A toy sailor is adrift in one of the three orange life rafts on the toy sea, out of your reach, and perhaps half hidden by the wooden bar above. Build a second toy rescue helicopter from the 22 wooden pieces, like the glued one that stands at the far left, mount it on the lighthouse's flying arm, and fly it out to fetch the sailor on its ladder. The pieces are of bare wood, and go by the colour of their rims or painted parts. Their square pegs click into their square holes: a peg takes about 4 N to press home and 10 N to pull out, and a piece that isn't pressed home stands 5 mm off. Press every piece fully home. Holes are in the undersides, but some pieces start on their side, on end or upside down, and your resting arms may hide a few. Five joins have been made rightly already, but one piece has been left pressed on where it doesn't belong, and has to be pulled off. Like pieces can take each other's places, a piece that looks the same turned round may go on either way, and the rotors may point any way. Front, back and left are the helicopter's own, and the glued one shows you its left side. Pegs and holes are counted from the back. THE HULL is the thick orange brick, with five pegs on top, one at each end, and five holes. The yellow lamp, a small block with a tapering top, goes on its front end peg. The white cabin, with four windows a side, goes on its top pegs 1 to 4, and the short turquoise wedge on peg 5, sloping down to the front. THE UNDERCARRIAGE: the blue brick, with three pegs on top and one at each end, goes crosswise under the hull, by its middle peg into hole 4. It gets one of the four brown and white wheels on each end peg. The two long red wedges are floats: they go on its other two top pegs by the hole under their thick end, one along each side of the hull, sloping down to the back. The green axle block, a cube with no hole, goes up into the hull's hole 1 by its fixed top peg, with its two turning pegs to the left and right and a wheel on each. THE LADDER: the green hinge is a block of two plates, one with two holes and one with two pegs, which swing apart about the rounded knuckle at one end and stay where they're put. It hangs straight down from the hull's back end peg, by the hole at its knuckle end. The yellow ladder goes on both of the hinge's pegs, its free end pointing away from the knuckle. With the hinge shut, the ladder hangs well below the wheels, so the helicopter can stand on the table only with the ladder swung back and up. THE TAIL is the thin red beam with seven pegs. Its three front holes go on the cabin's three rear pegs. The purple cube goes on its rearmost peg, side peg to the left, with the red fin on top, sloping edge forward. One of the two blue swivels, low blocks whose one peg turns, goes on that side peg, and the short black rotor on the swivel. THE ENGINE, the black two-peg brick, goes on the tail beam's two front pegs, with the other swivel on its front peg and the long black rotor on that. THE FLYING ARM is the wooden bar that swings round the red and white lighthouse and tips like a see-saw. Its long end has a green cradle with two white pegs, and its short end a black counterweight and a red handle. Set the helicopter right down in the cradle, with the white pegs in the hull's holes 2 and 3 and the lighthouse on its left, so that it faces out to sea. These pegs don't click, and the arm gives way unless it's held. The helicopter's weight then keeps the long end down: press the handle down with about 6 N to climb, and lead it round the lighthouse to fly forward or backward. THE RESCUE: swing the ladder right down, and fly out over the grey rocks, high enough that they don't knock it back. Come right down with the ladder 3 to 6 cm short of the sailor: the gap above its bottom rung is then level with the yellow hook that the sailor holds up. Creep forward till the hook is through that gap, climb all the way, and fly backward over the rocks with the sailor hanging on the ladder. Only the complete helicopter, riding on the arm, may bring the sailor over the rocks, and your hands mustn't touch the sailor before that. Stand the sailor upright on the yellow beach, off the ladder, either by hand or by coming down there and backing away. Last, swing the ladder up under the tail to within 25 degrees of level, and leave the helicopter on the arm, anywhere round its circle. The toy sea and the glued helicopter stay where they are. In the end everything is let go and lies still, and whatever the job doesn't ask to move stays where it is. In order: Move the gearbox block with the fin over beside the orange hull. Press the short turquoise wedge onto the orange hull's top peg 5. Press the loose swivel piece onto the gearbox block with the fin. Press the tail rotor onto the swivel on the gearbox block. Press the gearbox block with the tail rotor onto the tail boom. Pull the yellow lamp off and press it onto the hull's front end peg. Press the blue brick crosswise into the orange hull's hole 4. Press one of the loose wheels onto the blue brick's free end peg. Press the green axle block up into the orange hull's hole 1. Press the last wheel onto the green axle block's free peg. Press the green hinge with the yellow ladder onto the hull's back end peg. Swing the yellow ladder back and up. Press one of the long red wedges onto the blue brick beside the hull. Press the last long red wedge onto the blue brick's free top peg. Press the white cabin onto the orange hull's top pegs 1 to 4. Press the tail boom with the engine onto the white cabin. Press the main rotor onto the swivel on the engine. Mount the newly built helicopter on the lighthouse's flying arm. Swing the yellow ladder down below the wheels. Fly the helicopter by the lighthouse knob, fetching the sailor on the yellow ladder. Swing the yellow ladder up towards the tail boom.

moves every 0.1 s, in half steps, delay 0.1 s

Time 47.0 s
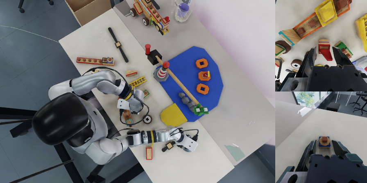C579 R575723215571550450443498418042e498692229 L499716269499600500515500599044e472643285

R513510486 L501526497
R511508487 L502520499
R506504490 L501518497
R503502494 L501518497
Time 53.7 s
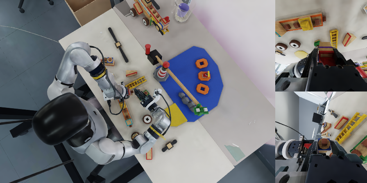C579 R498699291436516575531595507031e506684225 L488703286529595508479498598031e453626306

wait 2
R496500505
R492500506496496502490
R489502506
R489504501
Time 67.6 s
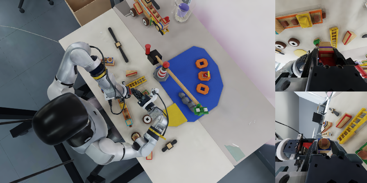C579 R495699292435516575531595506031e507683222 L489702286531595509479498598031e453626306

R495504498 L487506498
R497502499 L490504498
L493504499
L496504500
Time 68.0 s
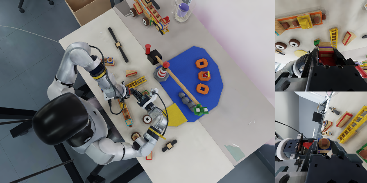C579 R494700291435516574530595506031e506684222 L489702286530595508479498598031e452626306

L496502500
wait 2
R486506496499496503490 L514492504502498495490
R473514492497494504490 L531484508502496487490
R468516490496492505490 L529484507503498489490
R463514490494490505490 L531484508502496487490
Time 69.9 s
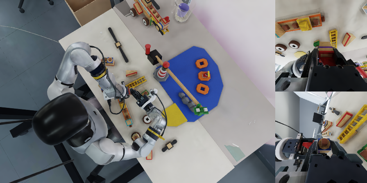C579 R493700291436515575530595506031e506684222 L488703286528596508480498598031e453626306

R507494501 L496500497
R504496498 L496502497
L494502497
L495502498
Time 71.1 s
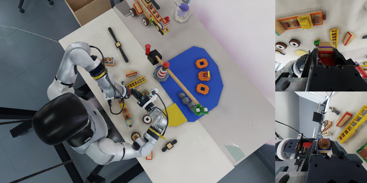C579 R494700291434516574530595506031e506683222 L489702286531595508479499598031e452626306

R505500502
R505500502
R504500503
R503500501
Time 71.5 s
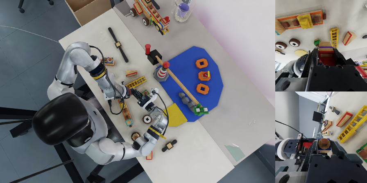C579 R494700291434516573529595506031e507683223 L489702286531595508479499598031e452626306

hold
R503500501
R503500501
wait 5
R497500499
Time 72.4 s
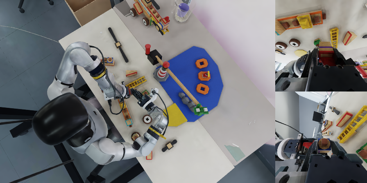C579 R494700291434516573530595506031e507683223 L489702286531595508479499598031e452626306

R492502497
R493500499503500501514
R496500500501500502513
R496500500500500500511
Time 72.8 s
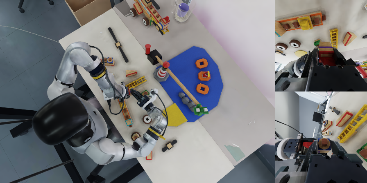C579 R495700291436517575531595505042e506684222 L486703286528596508482497598031e452626306

R487496498 L514496501499496494490
R486494499502494504500 L513496500
R486492499503494505500 L512496501
R486494499501494506500 L506498499
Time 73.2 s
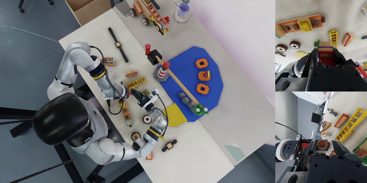C579 R494701291436517575531595505043e506684222 L488703286530595508480497598031e453626306

R491498500
R497496495
R507496492
R518496482
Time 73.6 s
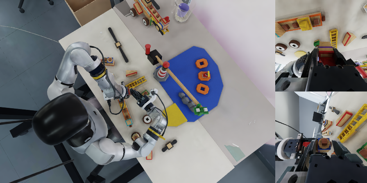C579 R494700290435515574529595506043e506683221 L488703286530595508480498598031e453626306

R526496473
R536498461
R540498456
R539502459496500484500
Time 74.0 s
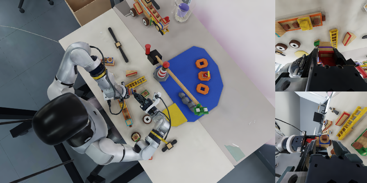C579 R499698284434514574529596507043e508680218 L488703286530595508480498598031e453626306

R537508463494502471500
R531514468492502455500
R525518471489502445500
R530520471486502435500
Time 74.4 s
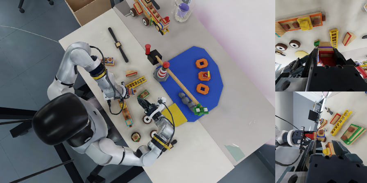C579 R504700278440532573548587502043e509676212 L488703286530595508480498598031e453626306

R532516470487502428500
R535512468487504423500
R533508469488504421500
R532500470489504422500 L511494494494512492490
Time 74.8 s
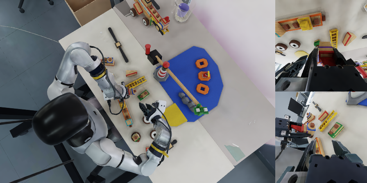C579 R509704272460561568581559494043e508672205 L488703286530595508480498598031e452626307

R528492472491502423500 L522488486487524484490
R534486475493502422500 L535480493488538473490
R542482478495502421500 L540476499489546465490
R553472485499504421500 L550470514498554458490
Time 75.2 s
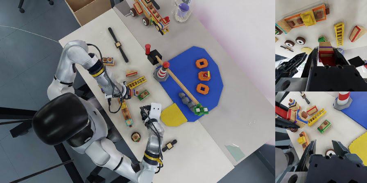C579 R513703266491577564598518493043e506668198 L493699284543590494497508600031e449627309

R562466490505504418500 L556470520505558454490
R572450500511502417500 L556472520514560459490
R575438506515500417500 L551476516518560466490
R575422515521496419500 L548478513524552474490
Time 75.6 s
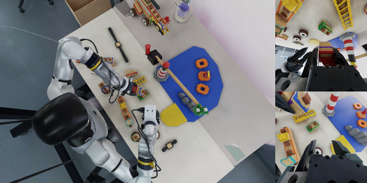C579 R521697266523571566597475494043e504664193 L503694287559578479532501595031e445628312

R572416516523492420500 L546482514526544480490
R564410518523484420500 L541486513527536486490e514506497
R553408519521476419500 L538486516525528487490e513504495
R538418516514468423500 L523490508516516492490
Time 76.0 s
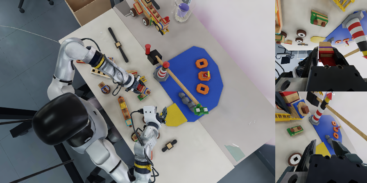C579 R530685269541548577579438496043e501661190 L509692289561576476552485584031e447628312

R529428512507464424500 L513492502508508494490
R514454504496460428500 L505492502
R504470498488456430500 L505494502
R493496488475452436500 L505494502
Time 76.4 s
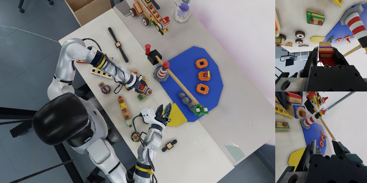C579 R532677270537532587548413511043e499658187 L510692288561576476554483582031e448629312

R487514480468452440500 L505494502
R485538467460452446500 L503496501
R482552457456452451500
R485566442450454456500
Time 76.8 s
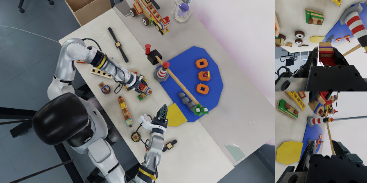C579 R528682266521540589514409538043e497655186 L511692289561575476555482582031e448629312

R489574431445456459500
R496576416440458464500
R501578407438460467500
R509574393437462470500
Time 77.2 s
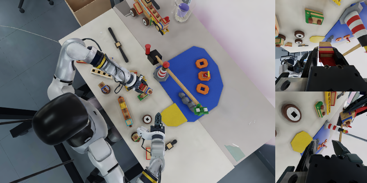C579 R525696253510565575482427566043e496652185 L511691289562575476555481582031e448629311

R517570387435464471500
R533554383435468471500
R542542383434470469500
R552528389439476471500
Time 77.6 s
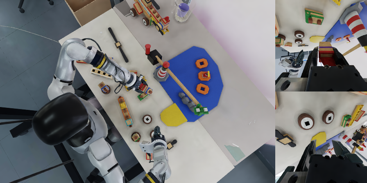C579 R528705235508586550457458580043e497649186 L511691289562575476555481582031e448629312

R557520393442480472500
R558518404449486477500
R555520412455492479500
R546532437467498485500
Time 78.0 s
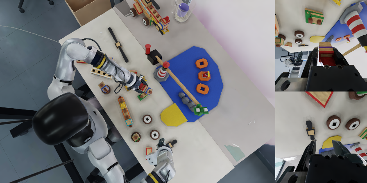C579 R536708221517595525443489582043e499644191 L511691289562575476555481582031e448629312

R534544462481500490500e528452567
R524530485495502494500e522478545
R522508504507504492500
R523490506503500492500
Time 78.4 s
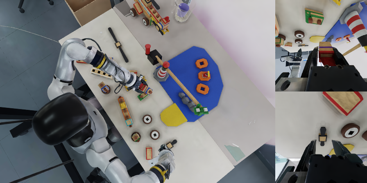C579 R539714216519597517443497582043e502637198 L511691289562575476555481582031e448629312

R512496493
R511498490
R510500488
R506500490
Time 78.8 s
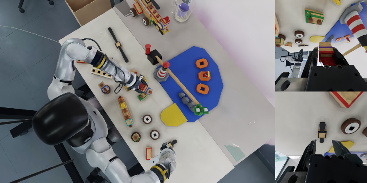C579 R540714216520597517443497582043e502637198 L511691289562575476555481582031e448629312

R505500493
R503498496
hold
hold
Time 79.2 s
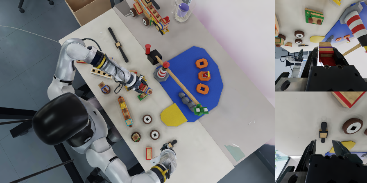C579 R541714216521596517443498582043e502637198 L511691289562575476555481582031e448629312

R498502496
hold
hold
R503514501
R506526503
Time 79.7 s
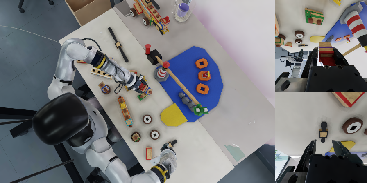C579 R540715215520597515443499582043e503638199 L511691289562575476555481582031e448629312

R513530511
R520522526510500497500e515518519
R516512517510500497500e508518503
R516510518509500495500
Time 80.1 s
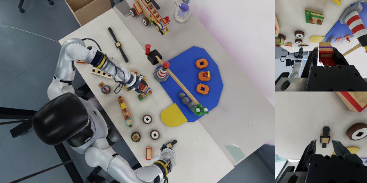C579 R541721215518597515443498582043e506640203 L511691289562575476555481582031e448629312

R516510517504500495500
R512516510
R513506511
R510506511
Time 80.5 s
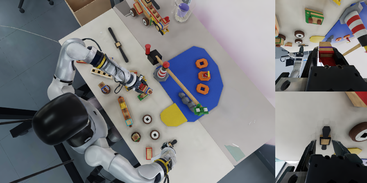C579 R543723216519597515442498582043e507643204 L511691289562575476555481582031e448629312

R509508509
R508512507
R514508509
R510504506
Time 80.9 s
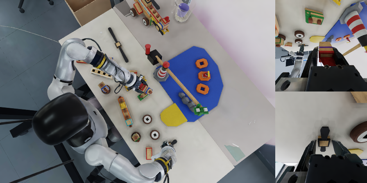C579 R542726217518597516442497582043e507645204 L511691289562575476555481582031e448629312

R512498510
R503498505
hold
hold
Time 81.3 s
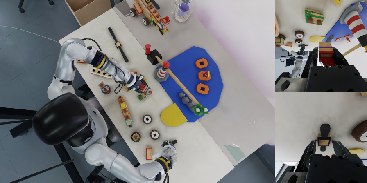C579 R544726219519597517442497581043e507646204 L511691289562575476555481582031e448629312

hold
hold
R501500497500500500460 L485500485494506510490
R501500497500500500460 L469502471486510521490
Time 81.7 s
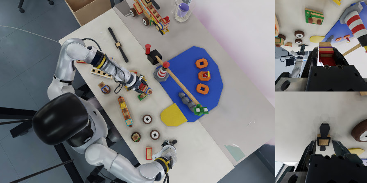C579 R544726219519597517442497581031e507646204 L511691288561575475555482581031e447628311

R501500497500500500470 L444502455475516534490
R501500497500500500470 L429502447468518542490
R501500497500500500470 L422500442465518545490
L421500440463520546490
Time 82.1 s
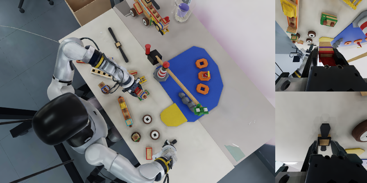C579 R544726218519597517442498581031e507646203 L500691280541581458565507575031e446627311

R502478495502504499490 L427498443463518542490
R501456493503506501490 L435496449466516538490
R501428493505514497490 L446496458471512531490
R499416489505522493490 L454496463474508527490e503514510
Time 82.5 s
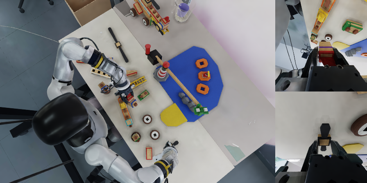C579 R545718217522596519446496584031e504644199 L489690272518577439568535564031e446627311

R487422505511532494490 L473498478484504517490
R474438523515536499490 L485498488491502509490
R457456552524536508490 L495500494
R449462565530534514490 L495500496
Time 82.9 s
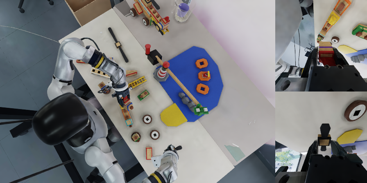C579 R543706216531593519468492594031e498642190 L486690269512575435567542561031e446628312

R431466579533528528490 L496502497
R424464587537526537490 L496502497
R414454599545516546490 L496502497
R411446606550512553490
